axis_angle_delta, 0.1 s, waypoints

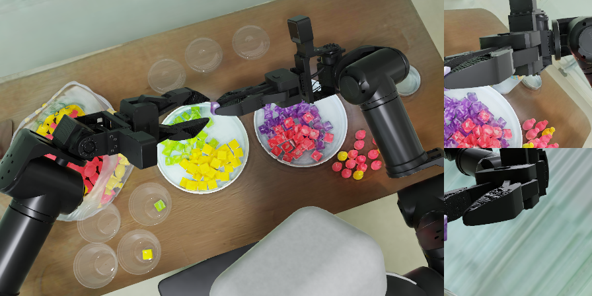R 426 -62 256, 6 99 8, 64 3 -77, 19. L 430 -33 273, -2 -87 -49, -72 35 -60, 35. Camera 165 47 1105, 21 -9 -97, -41 -91 0

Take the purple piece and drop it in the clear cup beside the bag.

right position: 0.0 0.0 0.0; gripper: 1.4
left position: 0.0 -0.7 -0.5; rotation: 0.59 0.81 0.04 0.3; gripper: 3.6
